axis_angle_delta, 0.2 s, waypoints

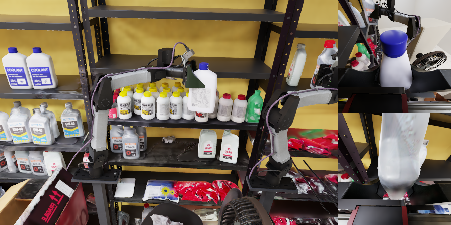R 269 -636 644, 99 -7 14, -9 -99 13, 58. L 183 -73 618, -25 -97 -1, -97 25 1, 57. Camera -806 45 986, 88 3 -47, 4 -100 2

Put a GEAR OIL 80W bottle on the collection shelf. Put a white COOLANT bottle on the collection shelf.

right position: 0.5 -2.7 -2.1; rotation: 0.87 0.17 -0.46 6.9; gripper: 1.8
left position: -0.2 0.2 0.3; rotation: -0.71 -0.49 -0.50 0.9; gripper: 1.8
